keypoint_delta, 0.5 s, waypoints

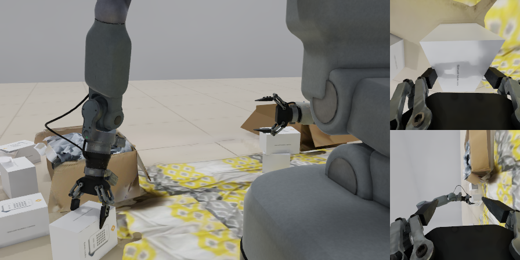R 204 243 1154, -99 0 -12, 0 100 1, 101. L -283 462 812, -14 94 -31, 91 0 -42, 88. Camera 554, 0 25 97, 100 0 0

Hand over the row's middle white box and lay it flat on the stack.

R500500500500495500500504500 L519446499478501510521501490
